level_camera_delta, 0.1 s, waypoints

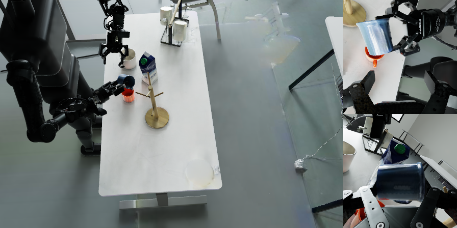R -247 1270 837, 73 13 67, 62 -54 -57, 73. L -301 1226 915, -14 78 -61, -88 -39 -29, 88. Camera 1443, 0 89 46, 100 0 0

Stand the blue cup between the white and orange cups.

R452506526453474467460 L501500499501501500501
